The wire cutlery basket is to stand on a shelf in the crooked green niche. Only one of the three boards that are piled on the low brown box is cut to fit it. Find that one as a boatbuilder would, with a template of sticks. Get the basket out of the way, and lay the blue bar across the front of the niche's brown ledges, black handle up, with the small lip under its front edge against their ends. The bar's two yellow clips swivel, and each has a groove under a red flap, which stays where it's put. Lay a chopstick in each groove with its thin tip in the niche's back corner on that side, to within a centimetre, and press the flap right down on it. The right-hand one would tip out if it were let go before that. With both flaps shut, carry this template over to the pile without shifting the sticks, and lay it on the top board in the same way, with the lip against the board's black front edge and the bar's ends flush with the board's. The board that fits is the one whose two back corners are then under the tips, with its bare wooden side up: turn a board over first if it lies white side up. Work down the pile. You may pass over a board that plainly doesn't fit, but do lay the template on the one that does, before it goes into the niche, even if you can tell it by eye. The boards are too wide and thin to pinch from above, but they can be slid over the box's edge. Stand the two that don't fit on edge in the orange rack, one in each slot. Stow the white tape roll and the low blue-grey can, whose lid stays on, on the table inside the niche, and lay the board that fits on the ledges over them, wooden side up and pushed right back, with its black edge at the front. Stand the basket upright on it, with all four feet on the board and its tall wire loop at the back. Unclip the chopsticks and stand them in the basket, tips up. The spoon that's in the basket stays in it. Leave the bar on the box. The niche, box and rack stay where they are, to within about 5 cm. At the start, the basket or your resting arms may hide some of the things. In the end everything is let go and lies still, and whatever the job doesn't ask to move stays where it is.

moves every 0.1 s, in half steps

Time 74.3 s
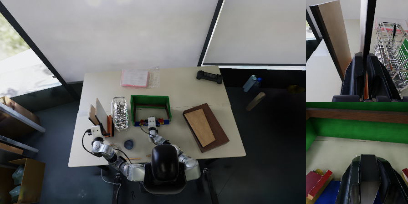C561 R491784378494531595600500506016e531759306 L415740349486525596599501514006e444758291

R479484495506494500490
R480484497506494500490
R485486499504496501490
R485486499504496501490
R485486499504496501490
R485486499504496501490
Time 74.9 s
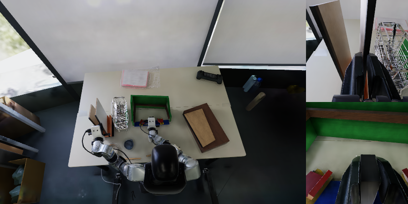C561 R491784377495531595600499506016e531759306 L415740349486526596599501514006e444758291

R485486499504494501490
R485488499504494501490
R487488498504496501490
R487490500504496501490
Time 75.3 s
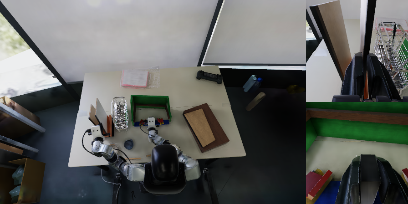C561 R491783377495531595600498506016e531759306 L415740349486526596599501514006e444758291

R487490500
R487490500
R489492498
R489492498
R489492498
R489492498
R489492498
R489492498
R489492498
R489492498
R489492498
R489494498
